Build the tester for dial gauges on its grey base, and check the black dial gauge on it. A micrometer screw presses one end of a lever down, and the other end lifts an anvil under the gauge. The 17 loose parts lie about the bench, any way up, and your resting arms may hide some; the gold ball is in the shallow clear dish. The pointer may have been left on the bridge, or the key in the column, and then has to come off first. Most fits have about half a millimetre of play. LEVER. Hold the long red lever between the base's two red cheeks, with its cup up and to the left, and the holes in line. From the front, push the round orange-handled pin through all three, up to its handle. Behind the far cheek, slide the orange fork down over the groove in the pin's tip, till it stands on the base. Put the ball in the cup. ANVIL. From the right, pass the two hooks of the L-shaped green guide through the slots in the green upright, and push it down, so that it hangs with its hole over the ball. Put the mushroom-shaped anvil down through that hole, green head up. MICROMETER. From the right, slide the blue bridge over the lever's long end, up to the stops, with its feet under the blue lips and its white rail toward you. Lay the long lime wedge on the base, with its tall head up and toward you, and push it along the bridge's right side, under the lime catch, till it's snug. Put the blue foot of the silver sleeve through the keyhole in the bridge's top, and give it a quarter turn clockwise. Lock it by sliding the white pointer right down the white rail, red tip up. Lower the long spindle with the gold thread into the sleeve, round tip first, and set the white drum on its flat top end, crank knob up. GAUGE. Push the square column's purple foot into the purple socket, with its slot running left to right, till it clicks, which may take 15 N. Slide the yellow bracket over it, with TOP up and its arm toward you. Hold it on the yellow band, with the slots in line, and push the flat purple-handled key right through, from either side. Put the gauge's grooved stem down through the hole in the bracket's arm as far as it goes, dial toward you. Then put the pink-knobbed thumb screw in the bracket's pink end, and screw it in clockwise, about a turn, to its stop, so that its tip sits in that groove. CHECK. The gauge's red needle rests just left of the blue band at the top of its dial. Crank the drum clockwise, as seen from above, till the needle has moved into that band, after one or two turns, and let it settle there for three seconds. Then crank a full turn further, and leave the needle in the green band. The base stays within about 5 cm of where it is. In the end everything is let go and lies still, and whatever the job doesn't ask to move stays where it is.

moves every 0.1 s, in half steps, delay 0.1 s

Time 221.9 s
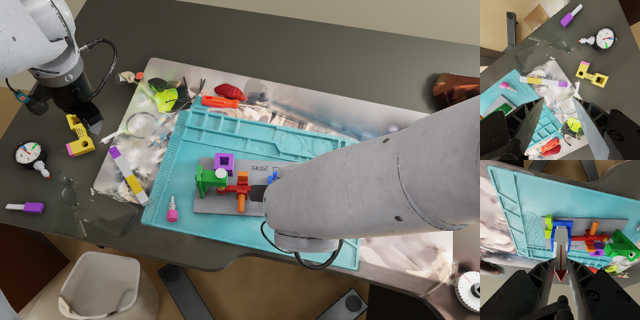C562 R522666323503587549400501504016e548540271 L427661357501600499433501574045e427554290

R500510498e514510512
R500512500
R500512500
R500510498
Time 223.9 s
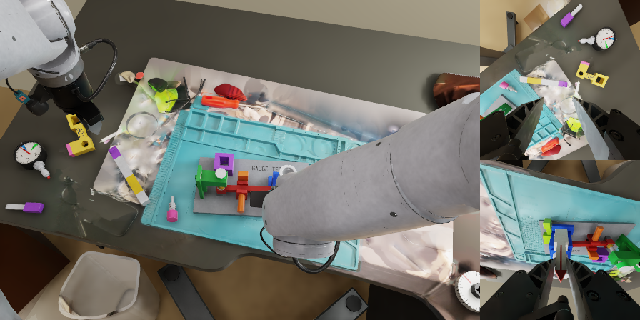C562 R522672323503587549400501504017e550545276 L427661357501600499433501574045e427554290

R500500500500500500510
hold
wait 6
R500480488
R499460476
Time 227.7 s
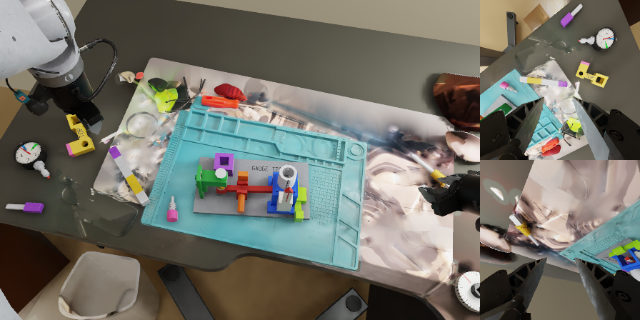C562 R594675329473580554411500455046e594553266 L427661357501600499433501574045e427554290

R568538509505492503500
R543526506502494502500
R545530504500494500500
R551534507502490502500
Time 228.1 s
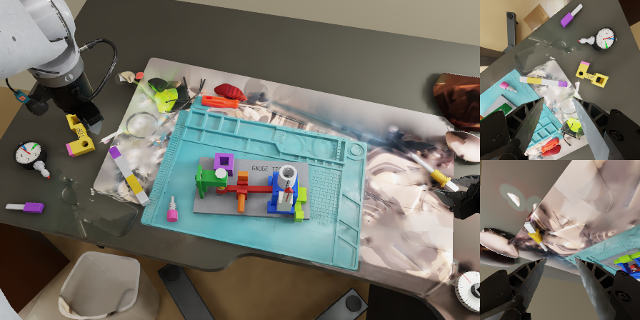C562 R604680331468578554413499450046e601562266 L427661357501600499433501574045e427554290

R563538505502490500500
R545530502
R535524503502496500500
R531522504502494502500
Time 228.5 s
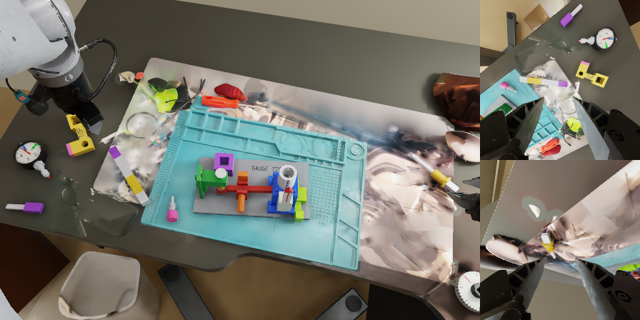C562 R614685332465577553416500445046e605571266 L427661357501600499433501574045e427554290

R533522502502494502500
R527518502
R520516501
R514512502500498500500
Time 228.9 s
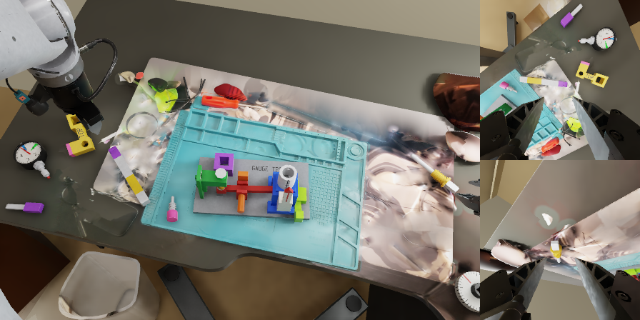C562 R619689333463577553418500443046e607577266 L427661357501600499433501574045e427554290

R512510500
R510508503
R508506501500498500500
R508506501
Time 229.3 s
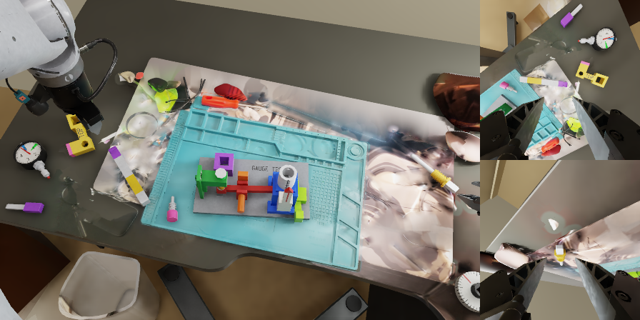C562 R621690333462577552419500441046e608580266 L427661357501600499433501574045e427554290

R510506501e509516491
R508506501502498502500e509514491
R504502501
hold
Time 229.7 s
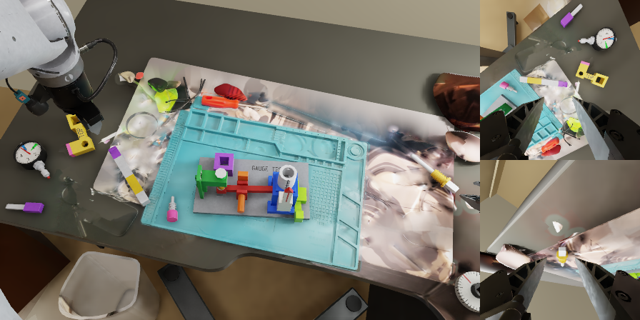C562 R623691333461576552420500440046e609582265 L427661357501600499433501574045e427554290

hold
hold
R489514510500498502487
R484524516500496502487
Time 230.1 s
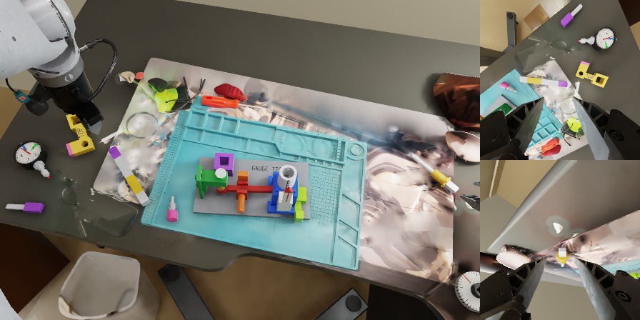C562 R622692334461576552420500440041e608584265 L427661357501600499433501574045e427554290

R482528515500496502492
R487518510
R489516508
R491514509
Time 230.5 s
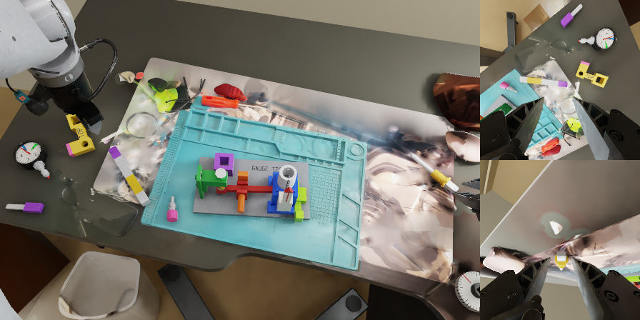C562 R620696336459575552421500439034e607588267 L427661357501600499433501574045e427554290

R491514507
R493510507
R495508507
R495508507
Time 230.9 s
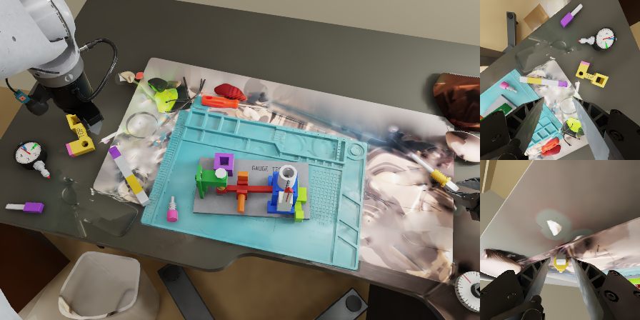C562 R619698338459575552421500439034e607591268 L427661357501600499433501574045e427554290

R495510507
R493510507500498500500
R494506503
R498502500500498500466
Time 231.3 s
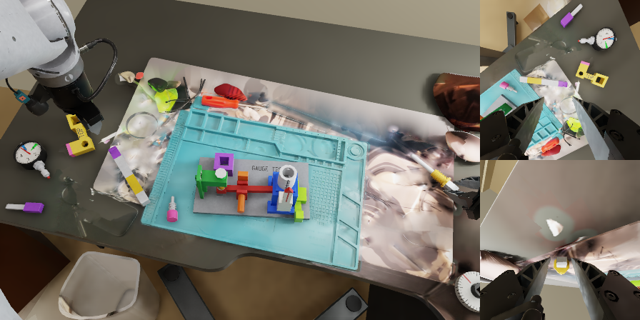C562 R618699338459575552422500438034e606592268 L427661357501600499433501574045e427554290

R498500500500500500466
R498500502500500500480
R498500500500500500486
R498500500500500500486
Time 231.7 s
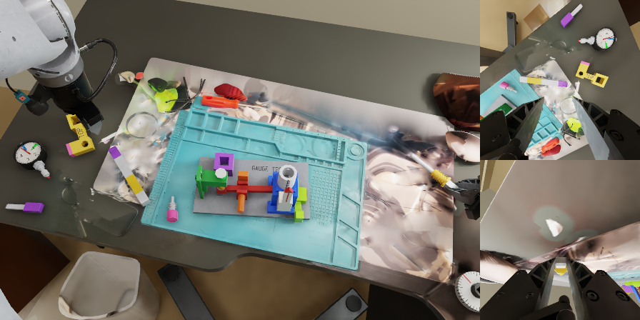C562 R618699339459575551422500438015e606590268 L427661357501600499433501574045e427554290

R500500500500500500486
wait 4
R496472501498502502490
R492444499494506503490
R474438504487514506490
R456448504481522511490
R444456504480526513490
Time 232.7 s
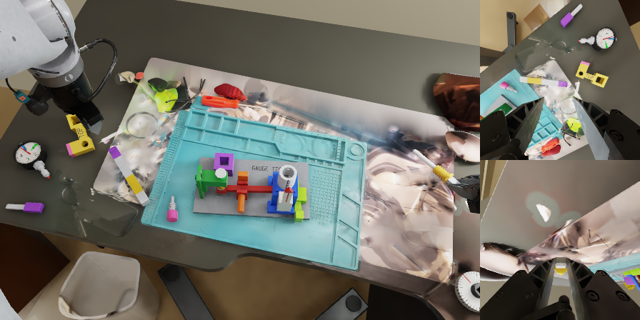C562 R613691338460578548416490447015e605580268 L427661357501600499433501574045e427554290

R446460501478526513490
R446462501478524513490
R446462503478524513490e493456491
R444462502478524513490e492460489
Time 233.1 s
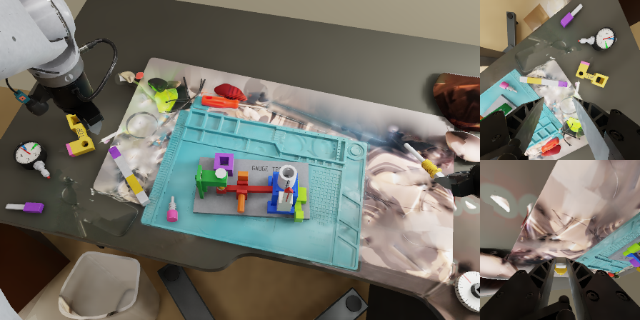C562 R603684337462583540409474467015e602570268 L427661357501600499433501574045e427554290

R442462504478526513490
R444464502478526513490
R442464502478524513490
R444464502478524513490
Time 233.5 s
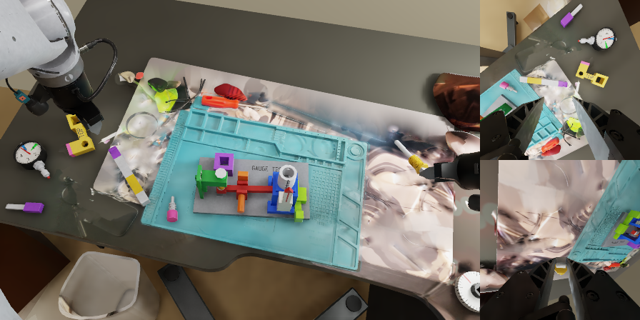C562 R592678336461586533408462492015e600563267 L427661357501600499433501574045e427554290

R444464502478524513490
R443464500478524513490
R443466500477524511490
R443466500475522511490
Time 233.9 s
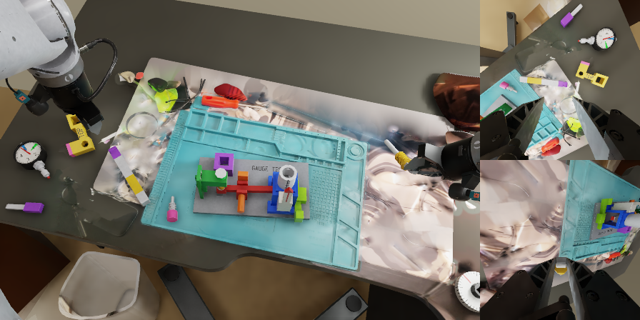C562 R581672336459587526413454517015e596558268 L427661357501600499433501574045e427554290

R443466500476522513490e482484504
R448466501477524511490e480484505
R448466501477524511490
R445466499477524511490
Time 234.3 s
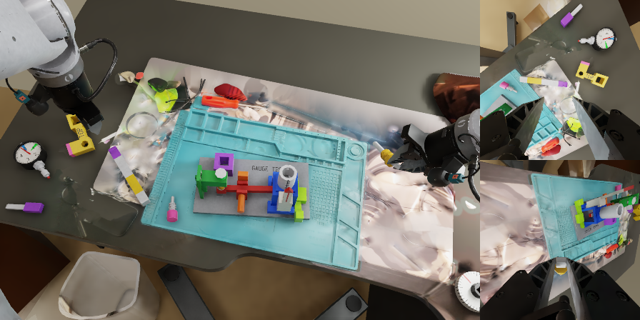C562 R570665335454587518423451541015e591554269 L427661357501600499433501574045e427554290

R447468499477524511490
R449470495475524511490
R449470495475522511490
R449470497475522509490
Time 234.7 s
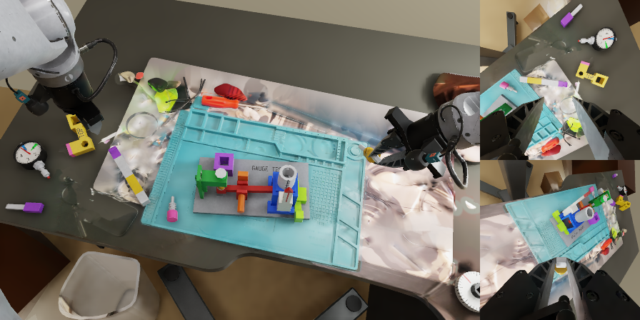C562 R559659335448585512438453563015e584551272 L427661357501600499433501574045e427554290

R451470499477524509490e486490500
R451470499477524509490e505494493
R445464499476526515490
R447466499476524513490
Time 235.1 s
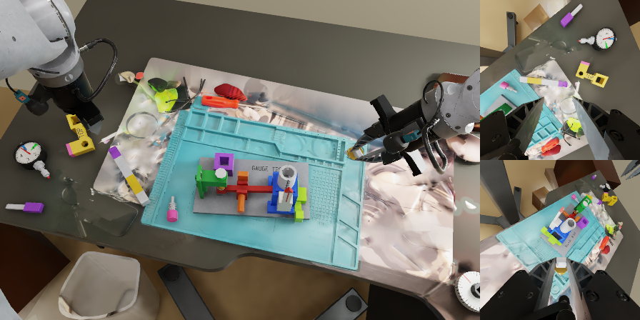C562 R549653334443582507456463582015e581549272 L427661357501600499433501574045e427554290

R448468501477522511490e511500492
R447468499477524511490e521502489
R445464499478526515490
R447466497478526513490
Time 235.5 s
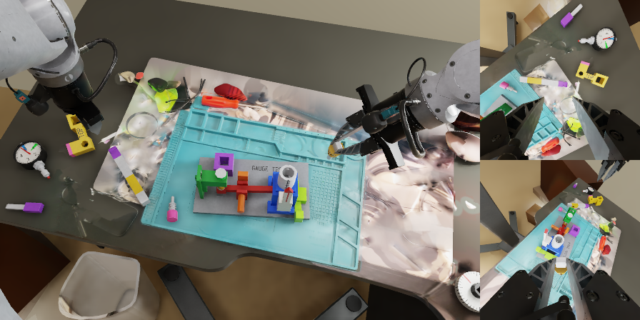C562 R538647334437578504475475594015e581548271 L427661357501600499433501574045e427554290

R445466497478524513490
R445466495476524513490
R445468497476524513490
R459482498483518510490e512504496
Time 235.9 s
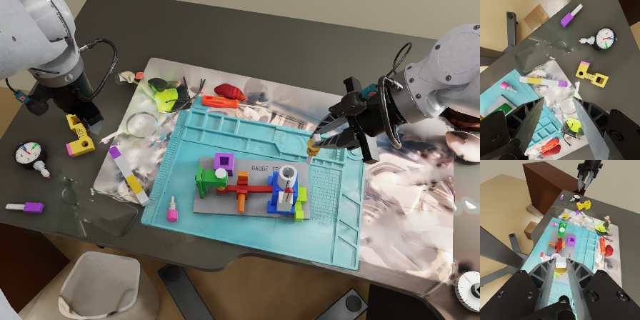C562 R527640334431572503495491600015e582548271 L427661357501600499433501574045e427554290

R475494497491510505490e512508498
R485500496493506505490
R486500498493506505490
R488502498494506503490
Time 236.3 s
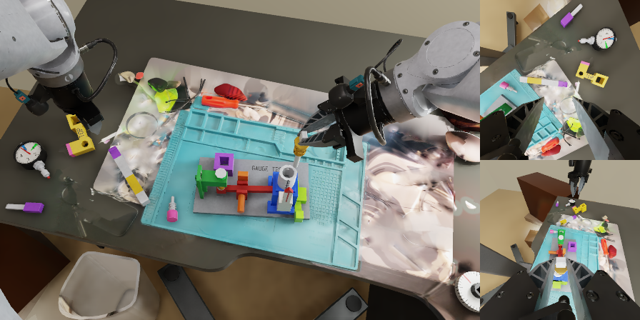C562 R524639334429570503502497600015e582548271 L427661357501600499433501574045e427554290

R488502498494504503490
R488502498494504503490
R490502499496504503490
R494500499
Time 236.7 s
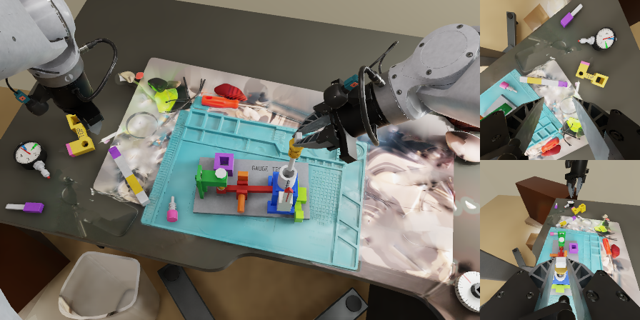C562 R522640334428569503505500600015e582549271 L427661357501600499433501574045e427554290

R496500499
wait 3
R498502500
R500506500500500498490
R500510500
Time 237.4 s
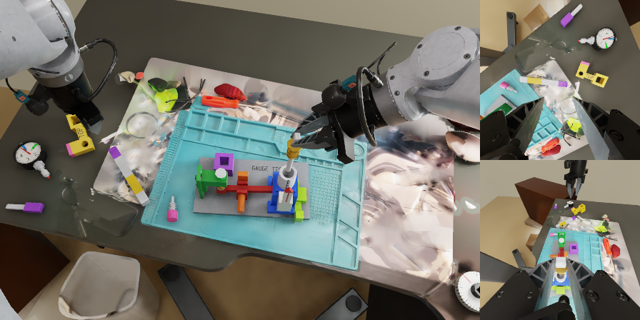C562 R521640333428569503505501600015e582549272 L427661357501600499433501574045e427554290

R502512500
R502512500
R502512502
R502512502
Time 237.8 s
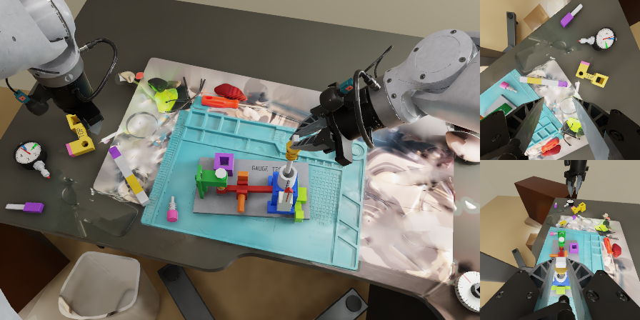C562 R521642333428569503505501600015e582550272 L427661357501600499433501574045e427554290

R502512500
R502512500
R502512500
R504512499
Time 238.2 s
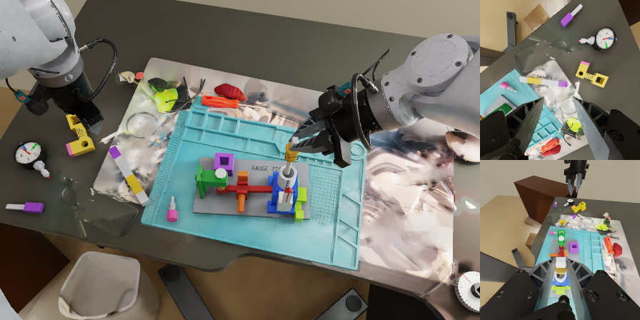C562 R521644333428569503505501600015e582551273 L427661357501600499433501574045e427554290

R504512499
R502512500
R502512500
R502512500
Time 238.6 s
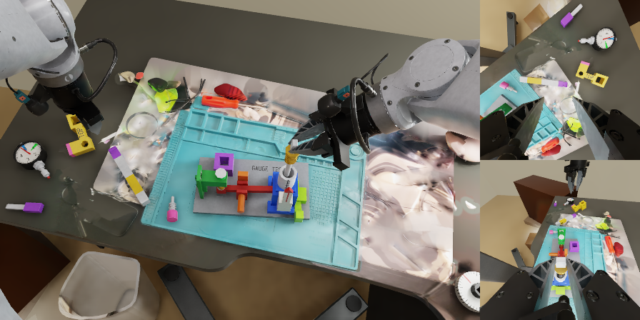C562 R521646333428569503505501600015e582552274 L427661357501600499433501574045e427554290

R502512500
R502512500
R502512500
R502512500
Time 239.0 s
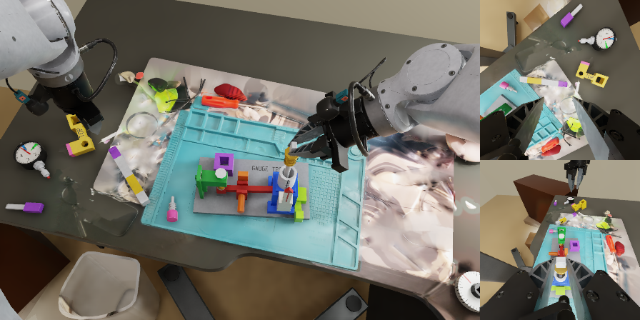C562 R521648333428569503505501600015e582553275 L427661357501600499433501574045e427554290

R502512500
R504512499
R504512499e510510501
R502512500e510510501
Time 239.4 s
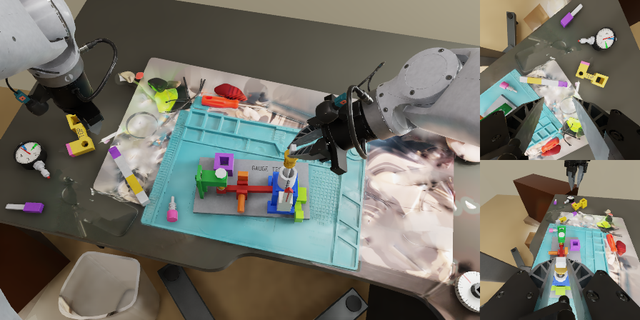C562 R521650333429570503505501600015e582554275 L427661357501600499433501574045e427554290

R500510502
R500510500
R500510500
R500500500
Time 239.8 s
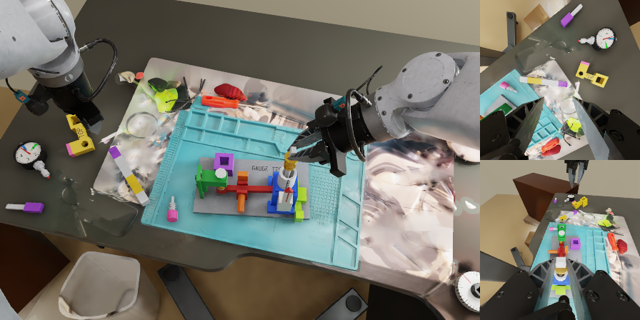C562 R521652333428570503505501600015e583555276 L427661357501600499433501574045e427554290

R500500500
hold
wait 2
R500496500496500501490
R500494500492502501490
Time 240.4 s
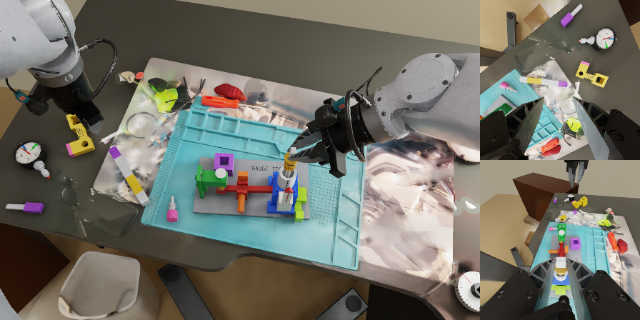C562 R521652333428570502505502600015e583556276 L427661357501600499433501574045e427554290

hold
hold
hold
hold
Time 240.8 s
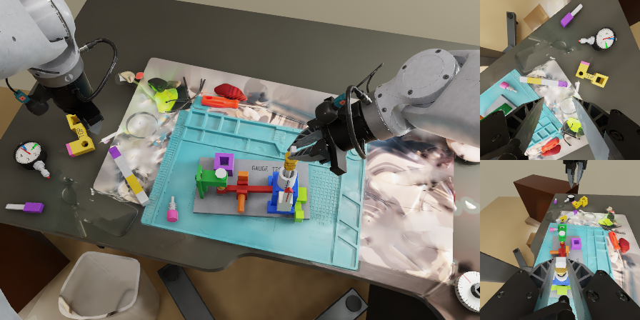C562 R521651333428569501506504600015e583556276 L427661357501600499433501574045e427554290

R500506500
R500510500
R500512498
R499510496
R499510496
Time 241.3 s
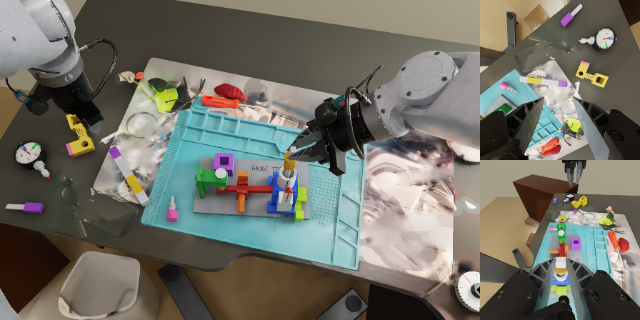C562 R521653334428569502507504600015e583557277 L427661357501600499433501574045e427554290

R501512496
R501514496
R501512496
R499512496
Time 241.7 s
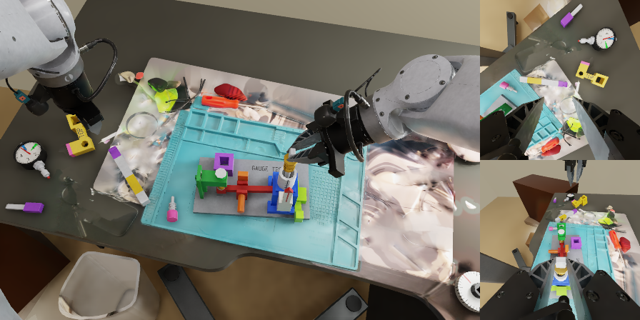C562 R521654334428569502507504600015e582558277 L427661357501600499433501574045e427554290

R499514496
R501514496
R501512496
R502512498
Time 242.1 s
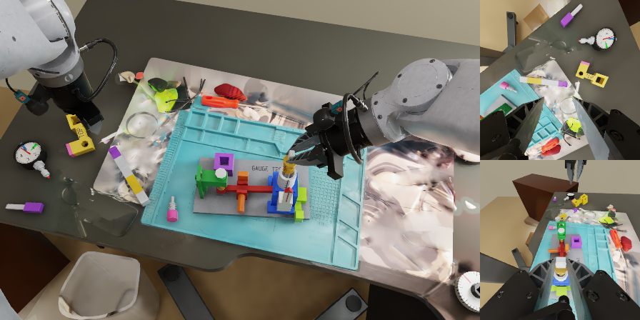C562 R521656334428569502506504600015e582559278 L427661357501600499433501574045e427554290

R502514498
R500500500
R500500500500500500490
hold
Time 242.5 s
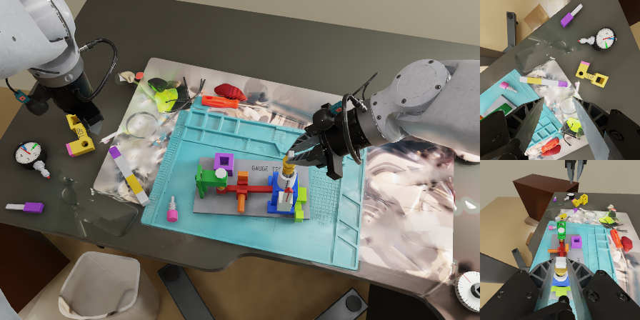C562 R521656334428569502506504600015e582559278 L427661357501600499433501574045e427554290

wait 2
R501504496
R503506494498500502490
R503510494
R501514494
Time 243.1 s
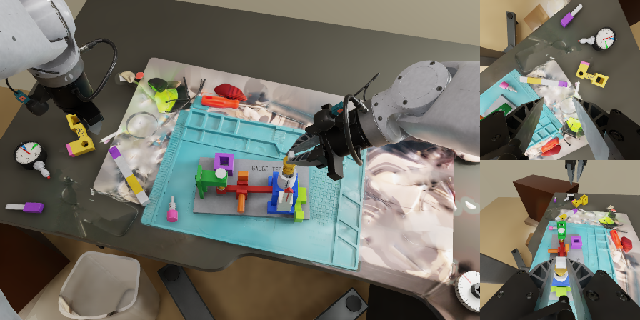C562 R521656334427568502506504600015e583560278 L427661357501600499433501574045e427554290

R500500500500500500490
hold
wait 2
R501498496
R501496494498498500490
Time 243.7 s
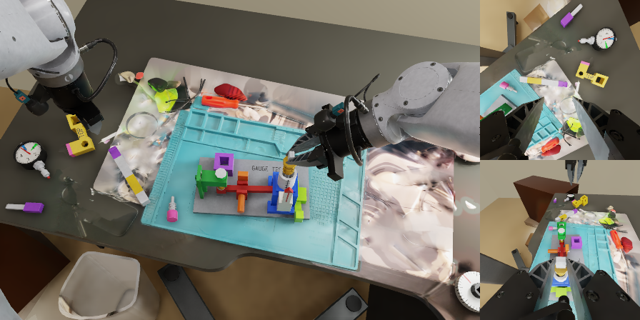C562 R521656334427568502506504600015e583560278 L427661357501600499433501574045e427554290

R501496494
hold
hold
hold
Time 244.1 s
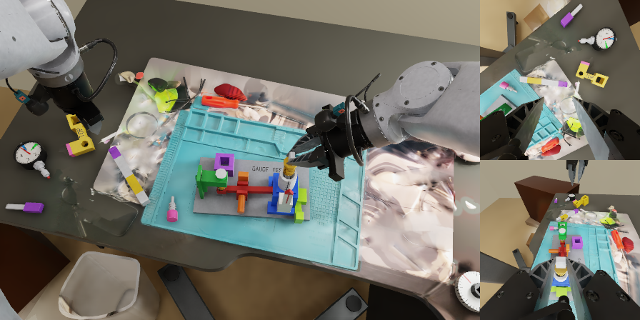C562 R521656333427568501505504600015e583560278 L427661357501600499433501574045e427554290

R500504498
R500508498
R500510500
R500500500
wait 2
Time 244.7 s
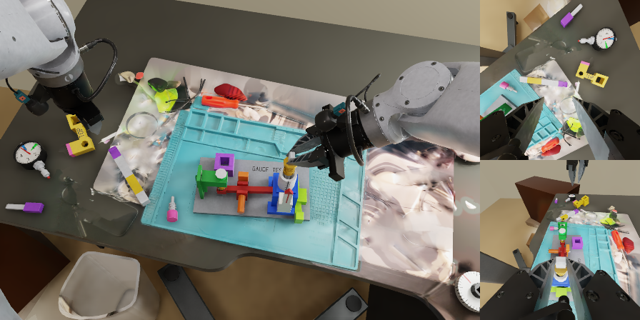C562 R521656333426568501505505600015e583560278 L427661357501600499433501574045e427554290

hold
R499498496
R499496494
R499496494
hold
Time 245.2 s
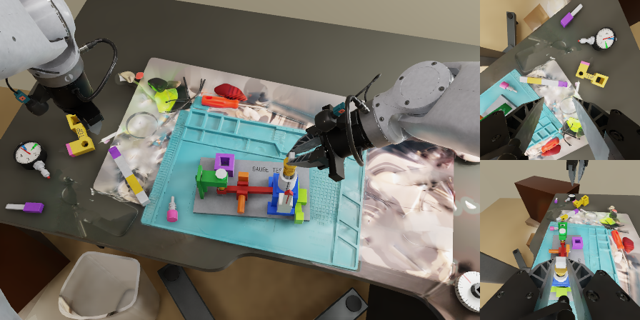C562 R521656333426568501505505600015e583559278 L427661357501600499433501574045e427554290

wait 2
R500506498
R500510500
R500512500
R500500500
